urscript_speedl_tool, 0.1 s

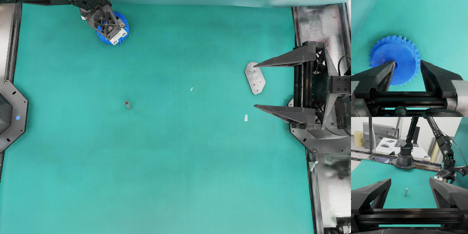R 178 399 133, -100 0 1, 1 -19 98, 65. L -144 633 381, 25 95 19, 60 0 -80, 42. Camera 691, 5 98 18, 100 -5 0

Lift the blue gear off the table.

speedl(in_tool([0.000, 0.000, 0.000, 0.00, 0.00, 0.00]), a=5) # right
rq_move(0) # right
speedl(in_tool([-0.014, 0.000, 0.000, 0.00, -0.11, 0.00]), a=5) # left
rq_move(92) # left
